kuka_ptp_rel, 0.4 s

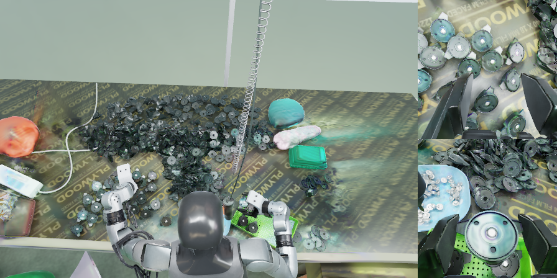R joints -5 -34 -13 -17 6 15 72, 238 -150 97, 41 75 -53, 90 -43 9, 60. L joints -36 52 23 4 -83 81 36, 330 294 116, 64 3 -77, 21 -97 14, 49. Camera -143 1 1114, 57 -2 -82, -2 -100 1

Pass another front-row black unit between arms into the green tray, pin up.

R: PTP_REL {A1 0.25, A2 0.29, A3 0.95, A4 3.06, A5 -0.03, A6 -0.40, A7 0.53}
R: GRIP(19.4)
L: PTP_REL {A1 15.64, A2 11.91, A3 3.48, A4 6.23, A5 2.97, A6 -7.63, A7 -6.29}
